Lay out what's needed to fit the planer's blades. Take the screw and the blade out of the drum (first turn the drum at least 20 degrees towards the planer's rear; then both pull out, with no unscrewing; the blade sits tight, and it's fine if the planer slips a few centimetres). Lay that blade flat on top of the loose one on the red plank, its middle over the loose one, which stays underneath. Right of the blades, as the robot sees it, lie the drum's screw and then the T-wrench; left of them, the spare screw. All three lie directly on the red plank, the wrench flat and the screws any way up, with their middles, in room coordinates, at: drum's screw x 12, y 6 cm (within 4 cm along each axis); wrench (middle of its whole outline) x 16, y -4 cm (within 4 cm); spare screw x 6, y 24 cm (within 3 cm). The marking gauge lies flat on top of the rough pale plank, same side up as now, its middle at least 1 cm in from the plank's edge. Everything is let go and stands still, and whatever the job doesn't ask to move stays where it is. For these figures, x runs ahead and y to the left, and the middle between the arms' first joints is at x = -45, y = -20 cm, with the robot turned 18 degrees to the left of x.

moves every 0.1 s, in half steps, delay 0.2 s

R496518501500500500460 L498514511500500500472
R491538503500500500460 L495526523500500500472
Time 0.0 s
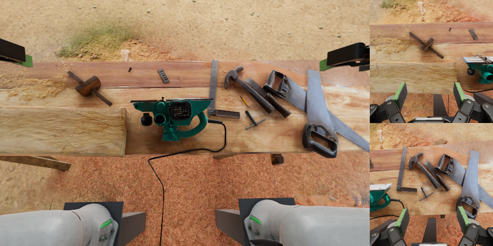C565 R592580325498588548600502501088e580534175 L411576321498588548600501502087e432534172

R482580508493494498460 L490556550494508502473
R473614514486488496472 L485582573489518504489
R464652519474478492488 L481610598477534508500
R460676524465468491500 L479630615470546510500
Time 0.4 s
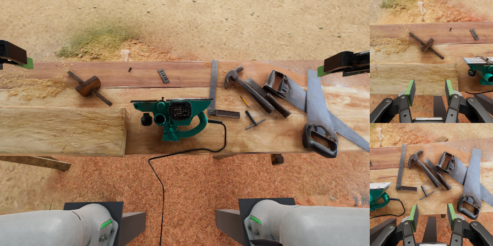C565 R591588324497589545600502502047e580531178 L410582324498588547600502500059e430529178

R459690529457462487500 L476642627460558514500
R462696530452458485500 L473646636455566518500
R469700532451458485500 L468648640454570520500
R471700533451458485500 L464652641455570522500
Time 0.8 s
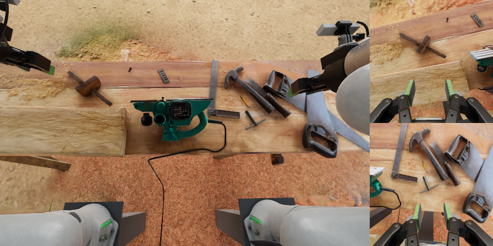C565 R584613325495596528598500518045e583520194 L409601337505594533597503474059e423515202

R480692534457464487500 L466652634458566521500
R485686537466470488500 L469652625462560518500
R492658532478480491500 L478642607470546512500
R497630527487488494500 L483634591477536508500
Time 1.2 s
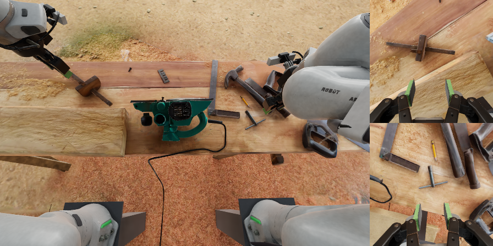C565 R578645327498600504593500537045e583508230 L404627355502600508580503440059e422509243

R501578521495494498500 L487612568486522503500
R501536516 L490592550494512500500
R501506515 L495554534499506498500
R499492511 L499524522
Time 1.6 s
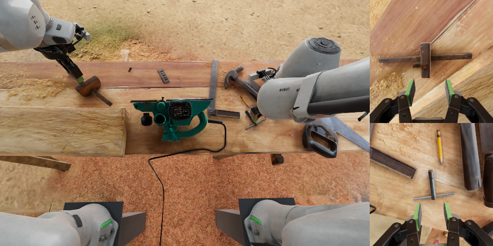C565 R578659329501600498592500539045e580508249 L402644363499600499573500432059e425513265

R497490510 L503502516
R498492505 L505492513
R498492505 L506490511
R498492505 L505492509
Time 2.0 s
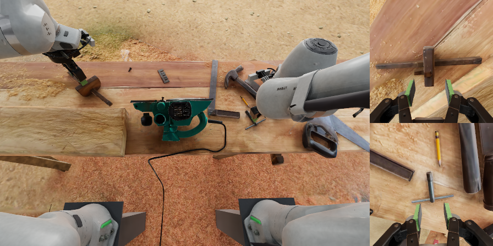C565 R579659329501600499592500539045e580508251 L401648365499600499573500432059e426516270

R498492505 L505494507
R496492506 L504496505
R496492506 L503496503
R495494504 L503496503
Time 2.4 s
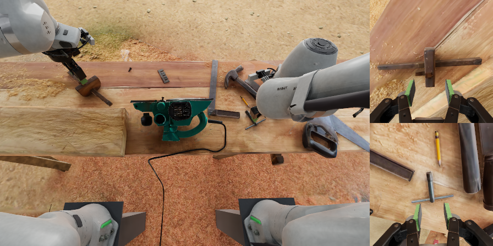C565 R579659330501600499592500540045e580508251 L401647366499600499573500431059e426516270

R497494503 L503496503
R497494503 L503496503
R497494503 L503496503
R497494503 L503496503
R497494503 L501496502
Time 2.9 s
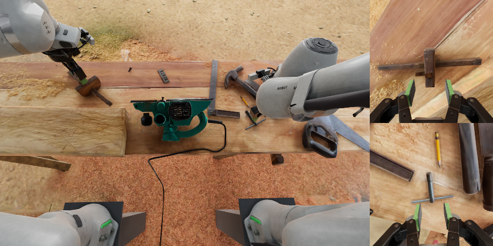C565 R579659330501600499592500540045e580508251 L402647366500600500573500431059e426516270

R496494501
R498494501
R497496499
R497496499
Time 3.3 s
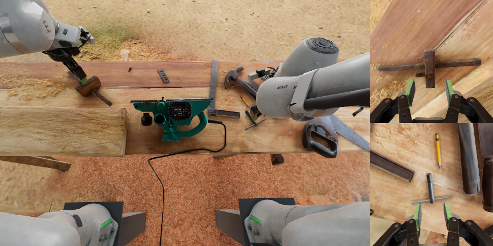C565 R578658330500600500592500540045e580508251 L402647366500600500572500431059e425516270

R497496499
R499496498
R499496498
R499496498
R499496498
R499496498
R496510506500498500500 L506514504
R491526511500494500500 L512530511
R490546514500492500500 L515552514
R491564516497492499500 L512574517
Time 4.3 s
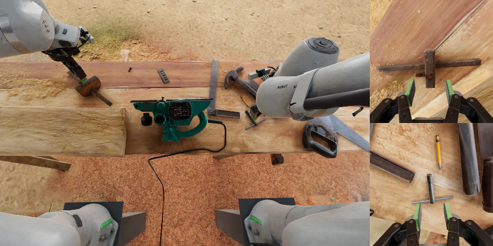C565 R578658331500600501591500541045e580509252 L403647367501600500572499431059e426516271

R496572512497494497500 L505580515
R499572509495496498500 L499578511
R499562511 L495562510
R497550510 L493546511
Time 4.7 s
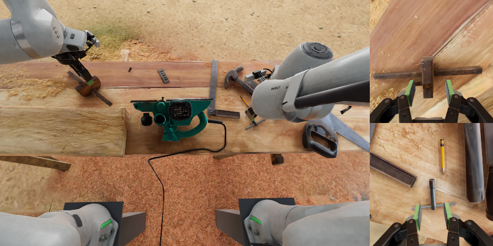C565 R577664332499600502590500544045e579510257 L405654368502600501572499431059e426518275

R497540510 L493532511
R496532508 L493526511
R498528507 L495524510
R498526505 L495524510
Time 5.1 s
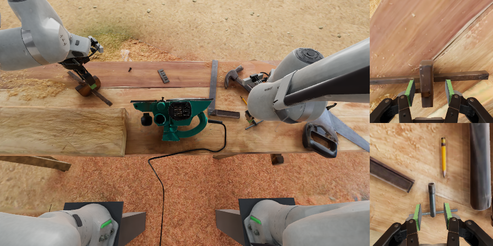C565 R577668332499600501590500544045e577511263 L405658368501600500573499431059e427520278

R498524505 L495522510
R498524505 L495522510
R498522505 L495520510
R498522505 L493520511
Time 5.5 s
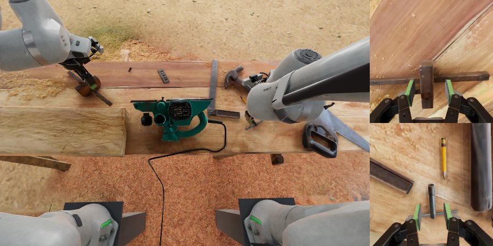C565 R577668333499600501590500544045e577512264 L405659368501600501573499431059e427520278

R498522505 L493520511
R497522503 L493520509
R497522503 L494520508
R499522503 L495520510
R501518504 L495520510
R501516504 L495520510
R501514504 L494520508
R501512502 L494520508
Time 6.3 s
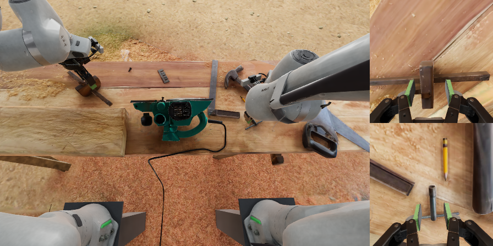C565 R576669333500600500590500544045e577512265 L405659368501600501572499431059e427520278

R501512502 L494518508
R501512502 L496514508
R501512502 L496512508
R501512502 L496510508
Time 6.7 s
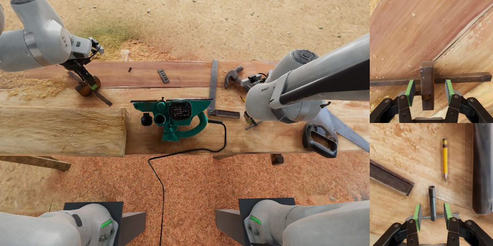C565 R576669333500600500590500544045e577512265 L405660368501600500572499431059e427521279

R501512502 L496512506
R503510501 L496512506
R503506501 L498512505
R503502501 L498512505
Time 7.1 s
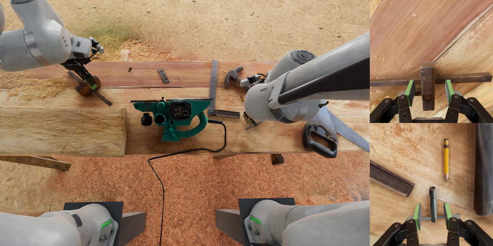C565 R576671333500600500589500545045e576513266 L405660368501600500572500431060e427521279

L498512505
L498512505
L496512506
L498510505
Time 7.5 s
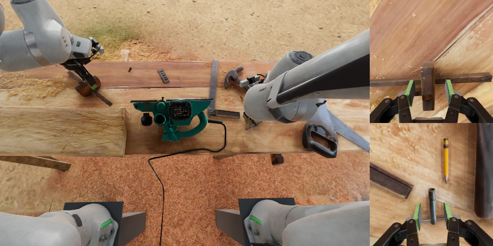C565 R576671333500600499589500545045e576513267 L405660368501600500572500431060e427521279

L498508505
L499504504
hold
hold
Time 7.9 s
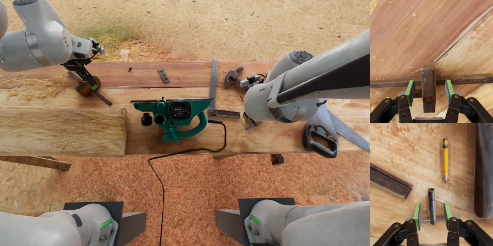C565 R577671333500600499590500544045e576513267 L405661369501600500572500431060e427522280

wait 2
R500496500500502500460 L498502501498500501460
R500496500500502500460 L498502501498500501460
R500496500500502500460 L498500501498500501460
R499496498500502500471 L499500498498500501460
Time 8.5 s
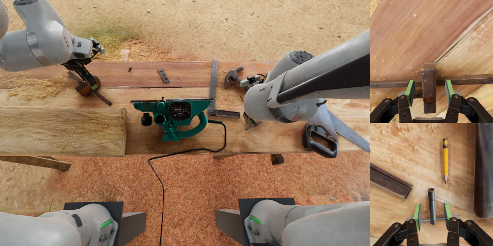C565 R577671333500600500590500544029e576513267 L405661369501600500572500431043e427522280

R499496498500502500487 L499500498498500501473
R499496498500502500487 L499500498498500501475
R499476498500502500487 L499484498498500501475
R499454498 L499470498498500501475
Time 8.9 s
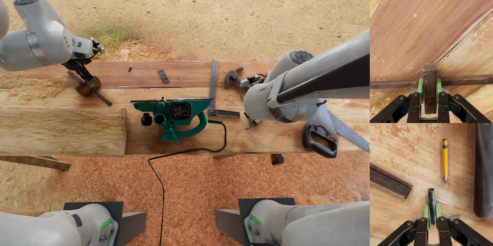C565 R577671333500600500590500544013e576513267 L405661369500600500572500431025e427522281

R499422498 L499436496
R501394496 L500404494
R504408492 L499384490
R506434492 L497374484
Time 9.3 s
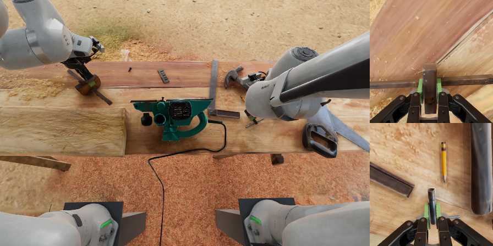C565 R576665334499600500590501543013e577511262 L405658371501600500572499431025e427521279

R508466487 L495402479
R511490482 L494436477
R511502482 L494464477498496505490
R511502483 L494482477496496506490
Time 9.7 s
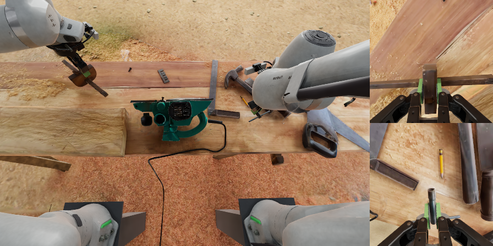C565 R575657335498600501590501543013e579509253 L405645372503600501571499430025e426517273

R510500486 L493486475496496506490
R510500486 L494486477496496506490
R510500486 L494486477496496506490
R510500486 L494486477496496506490
R511500488 L494486477496496506490
R511500488 L494486477496496506490
R509498489 L497484480498498505490
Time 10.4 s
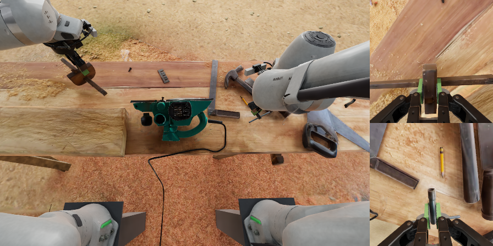C565 R576657334499600501590501543013e579509253 L405644371502600501572499430025e426517272

R505498490 L500484483
R505498490 L504486488
R505498490 L503490490
R505498490 L502494493
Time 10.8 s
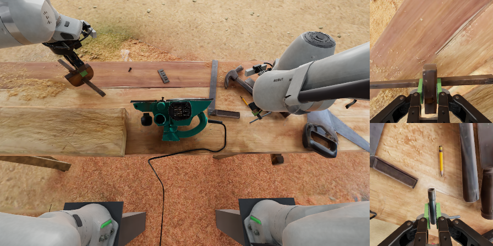C565 R576657334499600500590501543013e579509253 L404643370500600500572500431025e426516271

R505498490 L501496496
R504496492 L501496497
R501496496 L501496497
R499494496 L501496497
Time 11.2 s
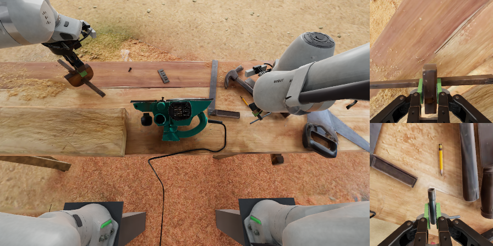C565 R577658333500600499590500544013e579509253 L404643369500600500572500431025e426516270

R497494499 L501496497
R497494499 L502496499
R497494499 L502496499
R497494499 L502496499
R497496499 L501496497
R497496499 L501496497
R497496499
hold
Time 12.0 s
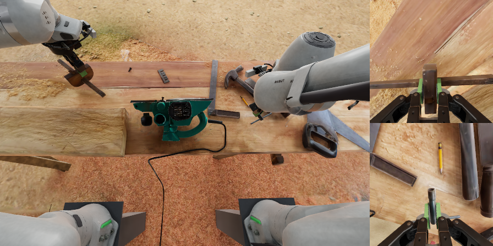C565 R577657333500600499590500544013e580509253 L404643369500600500572500431025e426515270

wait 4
R498494518 L497488486500496500490
R496488537 L494476470
R478478584500492500490 L490464436500480500490
R462472623500486500490 L487454407500468500490
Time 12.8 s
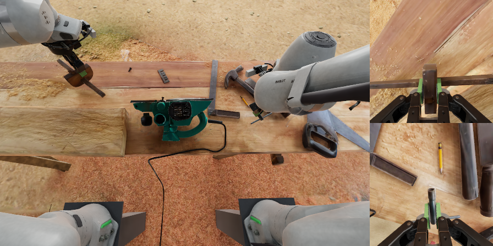C565 R577657334500600500590500544013e579509253 L404642368500600499573500431025e425514267

R427478656500474500490 L484454374502446499490
R398494675498464501490 L484458351503432497490
R368518675496456499490 L486472342503426497490
R347538669492452501490 L486484342505428496490
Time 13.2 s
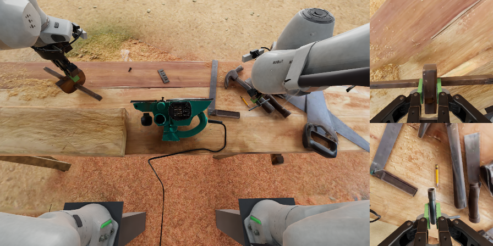C565 R570647350501600503586498551013e577510257 L401637354498600498587501450025e423510255

R332554657492450503490 L485504359505442496490
R323564648492450503490 L485518376506454498490
R318572635493454505490 L487538413506472500490
R315578625493458505490 L487552445508484499490
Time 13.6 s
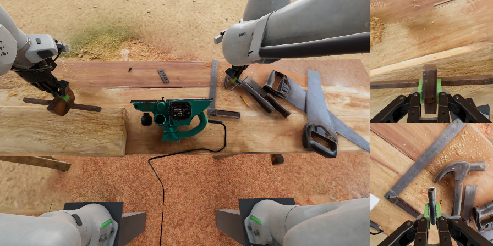C565 R545648373502600503570497571013e568518274 L398637328500600496598499483025e419507236

R320592611493470505490 L490550476507494502490
R327604600494478502490 L488542496507496502490
R364610579494488502490 L486528509505498502490
R396612559494494502490 L482522517
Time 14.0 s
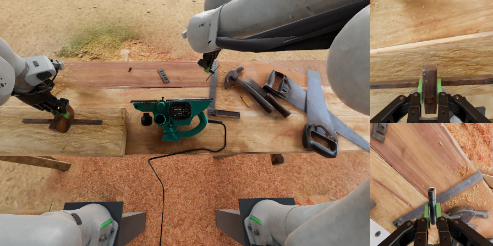C565 R520655386501600502559498581013e559530288 L399644321502600498599498487025e419507230

R436600541 L481516519
R461586528 L481512519
R477566519 L481510519
R481554513 L481508519
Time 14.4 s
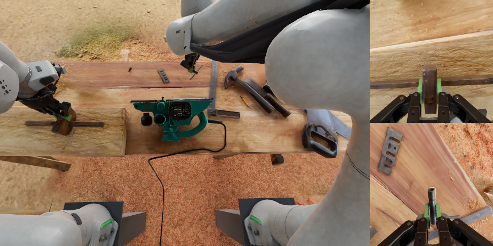C565 R512664391501600501558499582013e554538295 L399645321501600499599498487025e419507231

R484544508 L482508521
R483540506 L482508521
R485540505 L482508521
R485540505 L481508519
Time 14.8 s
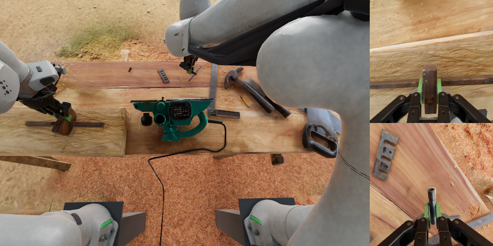C565 R511666391501600501558499582013e553541297 L399645321501600499599499487025e419507232

R485540505 L481508519
R485540505 L482508517
R487538505 L484506516
R489532504 L486504515
R495520504 L487502513
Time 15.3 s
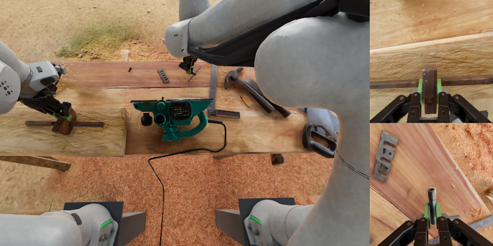C565 R510669392501600500558499582013e552542298 L399646322501600500599499487025e419507232

R497508503 L491502511
L496500508
L498500507
L498498507
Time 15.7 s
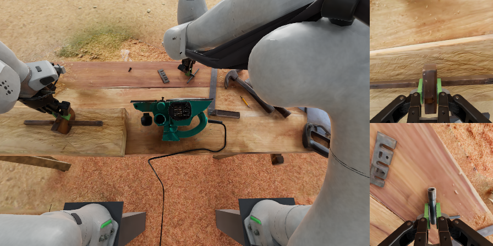C565 R509671392501600500558500582013e552545299 L397647323500600500599500488025e419507234

L498498507
L498498507
L498498507
L498498507
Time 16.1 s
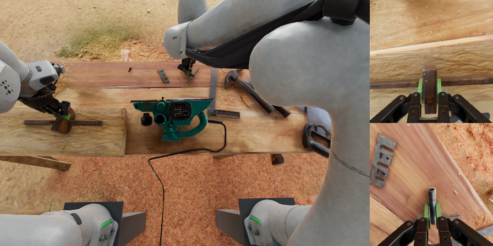C565 R509671392500600500558500582013e552545299 L397647323500600500599500488025e419507234

L499500504
hold
hold
hold
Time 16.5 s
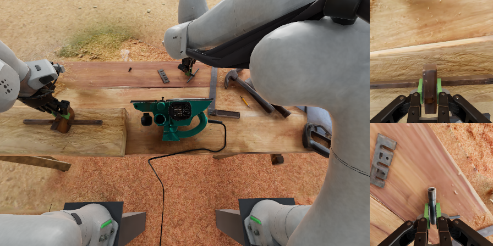C565 R509671392500600499558501582013e552545299 L397646323500600500599500488025e419507234

hold
hold
R502500499500500500532 L503500501500502500523
R502498499500500500532 L503498501500502500523
